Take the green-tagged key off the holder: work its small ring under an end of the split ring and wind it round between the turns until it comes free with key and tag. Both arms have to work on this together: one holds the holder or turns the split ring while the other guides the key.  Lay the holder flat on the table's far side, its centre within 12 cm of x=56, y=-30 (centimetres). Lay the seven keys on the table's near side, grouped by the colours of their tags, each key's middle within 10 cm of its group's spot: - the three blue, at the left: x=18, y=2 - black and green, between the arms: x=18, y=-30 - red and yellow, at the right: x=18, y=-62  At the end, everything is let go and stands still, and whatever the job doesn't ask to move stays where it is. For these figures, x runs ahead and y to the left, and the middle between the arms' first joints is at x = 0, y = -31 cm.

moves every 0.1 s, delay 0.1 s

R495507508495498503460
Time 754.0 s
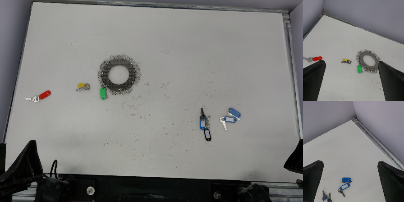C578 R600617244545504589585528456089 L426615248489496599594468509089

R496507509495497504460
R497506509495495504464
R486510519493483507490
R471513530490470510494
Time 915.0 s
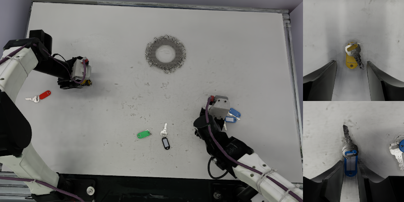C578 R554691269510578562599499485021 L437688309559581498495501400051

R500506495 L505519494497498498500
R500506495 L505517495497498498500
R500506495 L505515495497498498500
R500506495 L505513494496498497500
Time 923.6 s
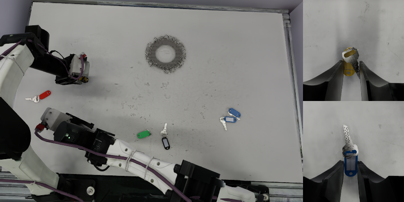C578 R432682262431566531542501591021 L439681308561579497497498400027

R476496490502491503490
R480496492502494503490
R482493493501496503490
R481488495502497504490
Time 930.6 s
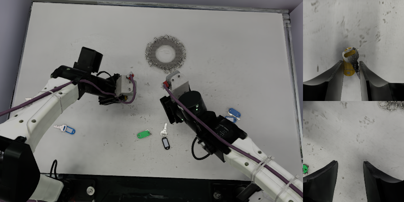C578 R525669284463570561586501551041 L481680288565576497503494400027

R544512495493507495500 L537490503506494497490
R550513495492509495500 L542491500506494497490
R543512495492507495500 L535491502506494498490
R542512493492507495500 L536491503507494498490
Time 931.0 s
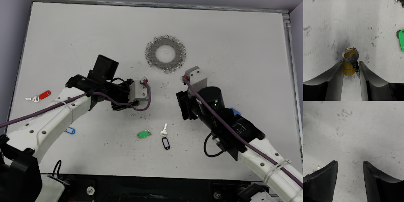C578 R537668287470571563591501542041 L492680283567574497504493400027

R541513492492506495500 L536490505507492498490
R548513493492508496500 L542491503507492497490
R541513492492507496500 L535491504507493497490
R540512492492506496500 L537490504508493497490
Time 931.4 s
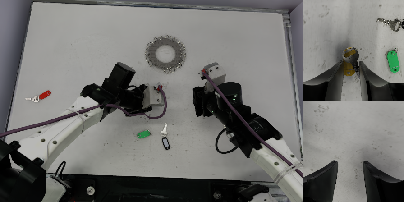C578 R550668289476573565594501533041 L503680279568573498506492401027

R539513491491506497500 L537489505508493497490
R545513492491507497500 L544489503508493497490
R538512491492506497500 L538489504508494497490
R536511491492505497500 L539490505508493497490
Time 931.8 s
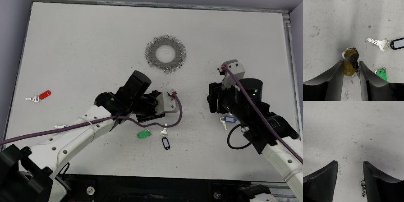C578 R563668290483574565597501524041 L513679274569573500508493401027

R536511491492504498500 L541490508508492496490
R543510493491506498500 L548490506508492496490
R536509493492506498500 L543491509507494496490
R532507494493505499500 L546491510507493496490
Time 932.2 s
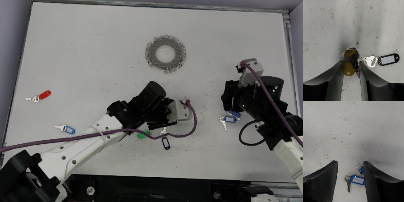C578 R576669290490577563599500516041 L522679268568573501509493401027

R531505497493504499500 L547490511508492495490
R540504500493506500500 L553489508508492494490
R534504500494505499500 L547489508508494494490
R531506499493504500500 L549488507508493494490
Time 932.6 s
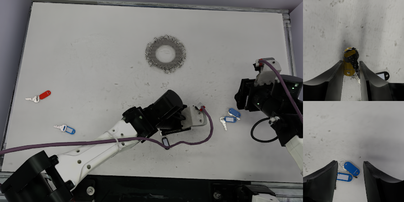C578 R586668291495577563600499509041 L531679265569573503512493401027

R531507498492504500500 L549488508508492494490
R538506501492505501500 L556487505508492493490
R532506499493505501500 L549488506508493493490
R516507496494501501500 L549489504508493493490
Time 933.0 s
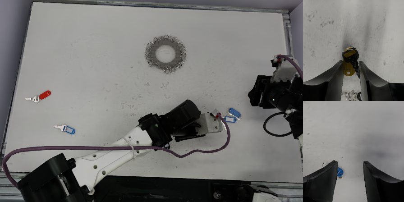C578 R600668293501579562600499500041 L543679260569572505513494401027

R500507493494498501500 L549488505508492493490
R494507494494497502500 L556487503508491492490
R495506494494498502500 L549487504507492492490
R495506495495499502500 L549488502507492492490
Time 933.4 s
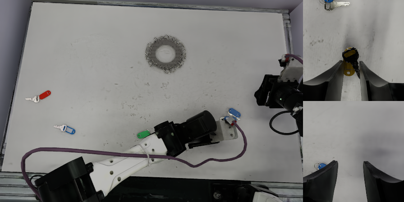C578 R601668292501579561600498500041 L554679255570571507515495401027

R495506495495499502500 L550488503507492492490
R496506495495499501500 L557487501507492491490
R496505496496499501500 L548488502506493492490
R497502498 L547491498506493493490
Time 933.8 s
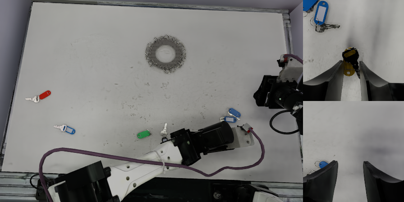C578 R601670292500581558600500501041 L564679252571569510517496402027

R498500499 L547493499506492493490
L551495500506491493490
L542496500505492494490
L533504504504493495490
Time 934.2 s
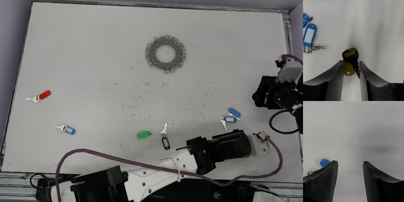C578 R600670291499582557600500502041 L575679247574567512519497402027

L525507510504493496490
L525508513505493495490
L524508513505494495490
L522504513505494495490
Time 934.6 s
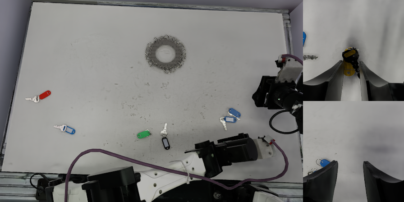C578 R600670291499582557600500502041 L580684246572568513521496402027

L522499511505495493490
L521496511506496493490
L519496510506496493490
L520497510506496492490
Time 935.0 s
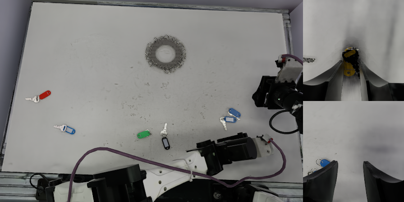C578 R600670291499582557600500502041 L580688246571569513522496402027

L521497510506496492490
L521494510506496492490
L520493510506496492490
L519493510506496492490
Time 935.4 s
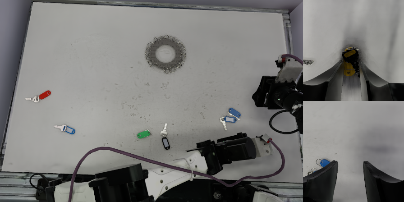C578 R600670291499582557600500502041 L581690247571569513522496402027

L518493510505496493514
L517493509505496493509
L517493509505496493509
L515492508505497493500
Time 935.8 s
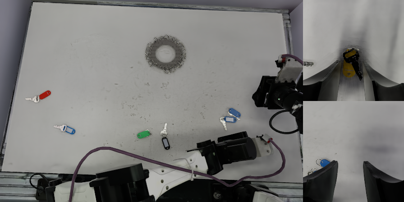C578 R600670291499582557600500502041 L582690247572567515523497403036

L512491506504498494500
L508492505503498496500
L505494503
L502496502
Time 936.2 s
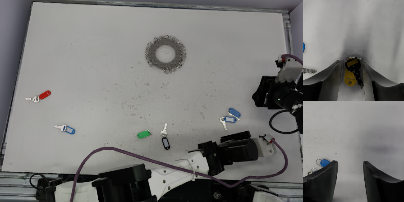C578 R600670291499582557600500502041 L586688249575563519525500403036

hold
L498502498
L498502498
L498502498
L498502499
L498502499
L498502499
L498502499
L498502499
L498502499
L498502499
L498502499
L498502499
L496487500
L494472501
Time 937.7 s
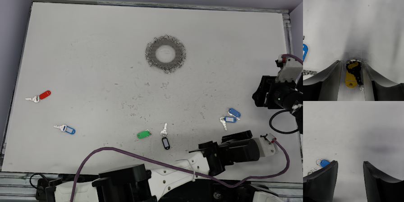C578 R600670291499582557600500502041 L586688249575563520525500403036

L494468501
L485459506500500498506
L475451511501499497506
L469448513501499495500
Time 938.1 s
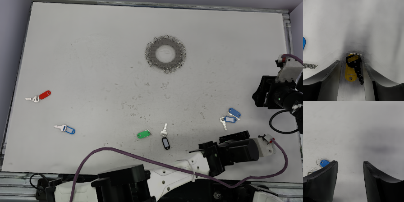C578 R600670291499582557600500502041 L582687248572567519525500403041

L462455516501498495500
L458467520502498495500
L456478520502498496500
L471482515502500496500
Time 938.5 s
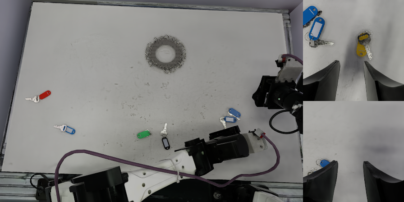C578 R600670291499582557600500502041 L570681251571568520529499404041

R492503492501499500489 L474479514503500494500
R483506484501497500489 L473476515504501493500
R476511476501496500491 L462476515504501494500
R481515476 L474474516504501493500
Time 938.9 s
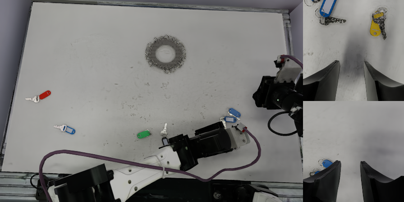C578 R596668289497580560600499506030 L557683255568570521531498405041

R482519475497499501500 L475473517504500492500
R482520474497500501500 L473476515504501493500
R477523469497499501500 L462482514504501495500
R483519475497500501500 L471482513504501495500
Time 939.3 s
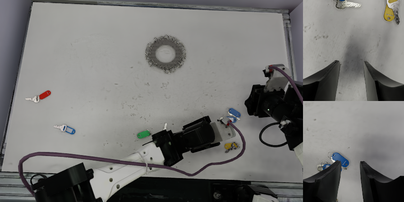C578 R589671283494579560599499511030 L546681259569569523534498406041

R485517476498501501500 L472480515504501494500
R484519475497501501500 L471481514504502494500
R478524469497500501500 L462484514504501495500
R484520474496501501500 L471484513504501495500
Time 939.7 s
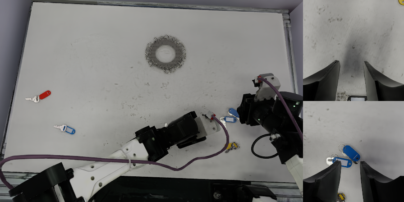C578 R582673278491578561599499516030 L536680263568569524536497407041

R486520475497502501500 L472483513505502495500
R486520475497503501500 L471484511504503495500
R480525468496501501500 L460488512504502496500
R486521474496502501500 L469487511504502496500
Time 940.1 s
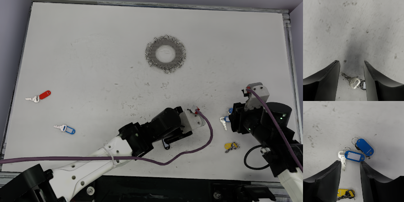C578 R575675272488577562598499521030 L525679266568568526538497407041

R496517484496504500500 L470486510504502496500
R504515491495506500500 L469488509504503496500
R505516492495506499500 L460491509503503497500
R504516491495505499500 L468491509503502497500
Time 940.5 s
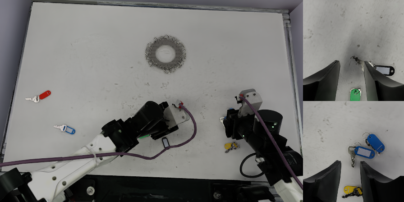C578 R573675270487577563598499521030 L517678269568568527539497408041

R504516491495504499500 L469491507504503497500
R504515492495503500500 L467494504503504498500
R503510495496502500500 L457496504502503499500
R502505498 L466494505502503499500
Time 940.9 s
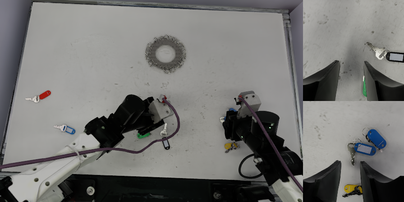C578 R573679268489579560598500518030 L504677274569566530542498409041

R502502499 L466495503502503499500
L465498500501505500500
L457501500500504500500
L465500499500504500500
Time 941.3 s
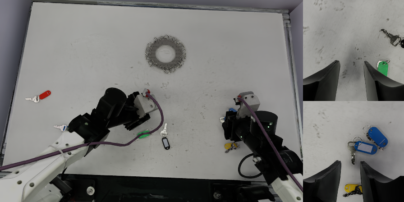C578 R573680267489580559598500517030 L493676278568566532544499410041

L467499498501504500500
L466500496500505499500
L458501498500504499500
L466501497500503499500
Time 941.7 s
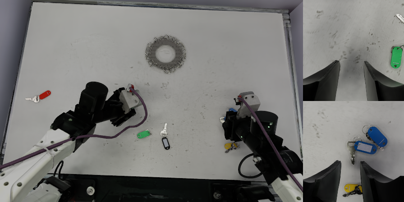C578 R573680267490580559599500517030 L482676282567566534546499411041

L468501495500504500500
L468501494500505499500
L460500496499504499500
L468499497500503499500
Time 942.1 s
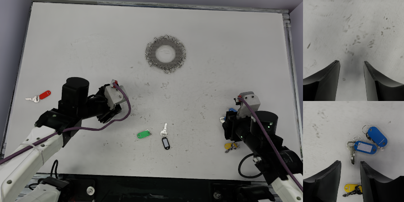C578 R573680267490580559599500517030 L473676284566567534547499412041

L471498496500505499500
L471496498501505498500
L463495502501504498500
L471493504502503498500
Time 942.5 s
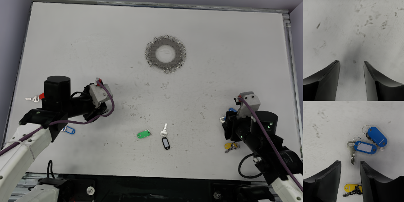C578 R573680267490580560599500517030 L461678284564568535549498413041

L474494503501505498500
L473496502500506497500
L464497504500504497500
L472497502500503497500
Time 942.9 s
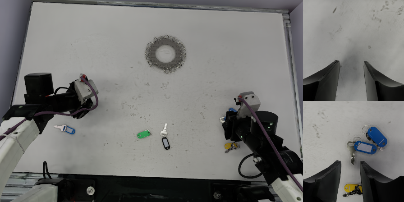C578 R573679267489580560599500517030 L447677288563569537551499414041

L475497500501505497500
L474496500501505496500
L465495504501504496500
L473496502500503496500
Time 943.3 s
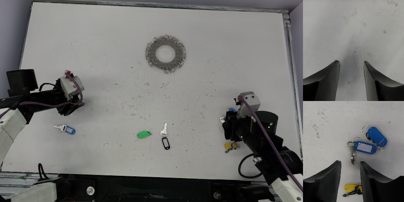C578 R573679267489580560599500517030 L436678291561569538552500415041

L475496500500504496500
L476496499500504496500
L467495502501503495500
L474495501501502495500
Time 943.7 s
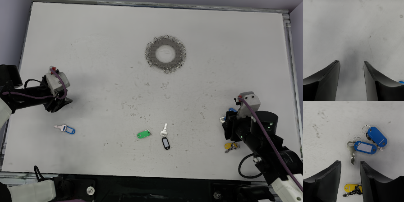C578 R573679267489580560599500517030 L425678293560570538553500415041

L475496500501502495500
L476495500500503495500
L470495502500502495500
L475495501500501495500
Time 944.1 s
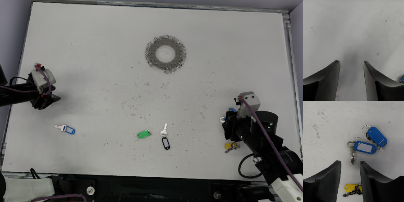C578 R573679267489580560599500517030 L414678296559571539554501416041

L481496498500502494500
L488495497500503494500
L487495499500502494500
L488495498501501494500
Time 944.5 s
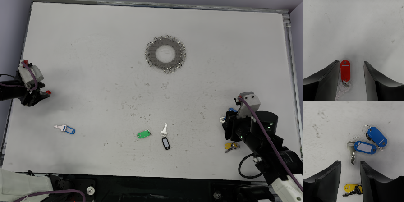C578 R573679267489580560598500517030 L406678298559571539554501416041

L491495496500501494500
L495495497500501494500
L497495498501501494500
L497496497501501494500
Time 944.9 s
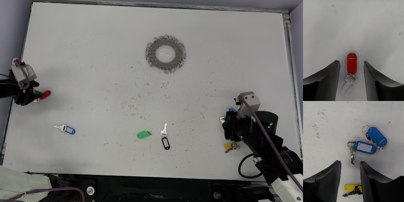C578 R573679267489580560598500517030 L402678298559571539554501416041

L497496497501500494500
L496495498500500494500
L499495498500500494500
L502495498500501494500
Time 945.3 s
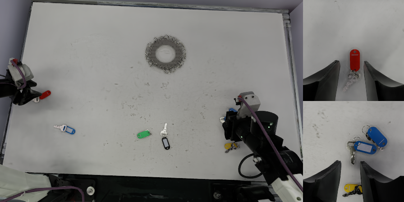C578 R573679267489580560598500517030 L399678299559571539554501416041

L504495496500501494500
L505495496500501494500
L505495496501500494500
L504496496501500494500
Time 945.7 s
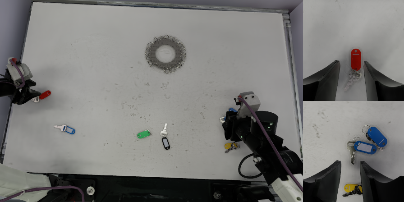C578 R573679267489580560598500517030 L399678299559571538554501416041

L504496497501500494500
L504497498500500495500
L504498500
L502498500
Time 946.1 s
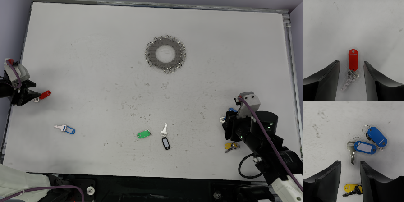C578 R573679267489580560598500517030 L400677298563568539554498416041

hold
hold
hold
hold
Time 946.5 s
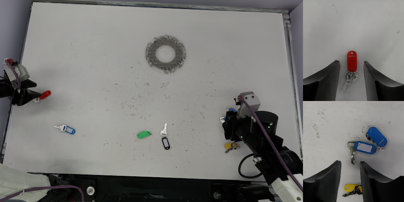C578 R573679267489580560598500517030 L400677298563567538554498416041

R501511500 L497512499
R501520500 L495522497500499501500
R501520501 L495523497
R500517505 L496527495
R500511509504500500500 L497527494
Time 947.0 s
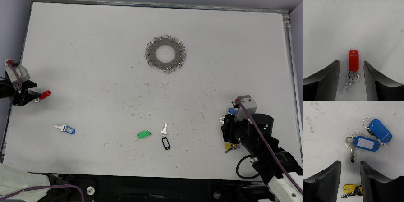C578 R574686265490582557599500517030 L399680298563567539554498416041

R499510510504500501500 L497527494500498501500
R500509508504500500500 L496527493
R499507509504500500500 L496524494
R499505509504499500500 L496521495
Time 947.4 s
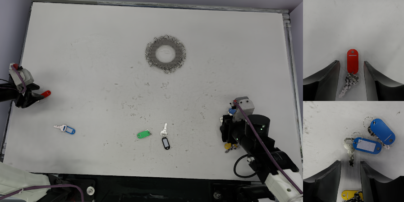C578 R575690265490581558599500516030 L399685297563567540554499416041

R499505508 L497519495
R499505507 L497520495
R499506506 L498521494
R499506506 L498520494
